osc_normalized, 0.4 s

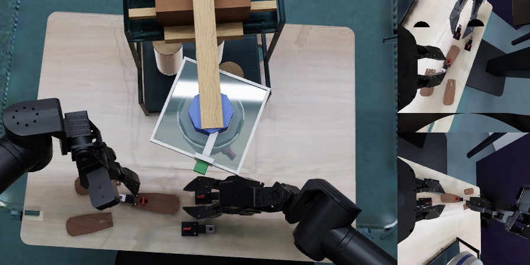R 243 77 59, -5 76 -65, 100 3 -3, 37. L 247 231 68, -27 -25 -93, -41 90 -13, 42. Camera 167 53 1206, 20 1 -98, 6 -100 0

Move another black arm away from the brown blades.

[0.060, -0.327, 0.015, -0.156, -0.024, 0.074, 0.34, 0.007, 0.096, -0.002, -0.085, 0.069, 0.286, 0.00]
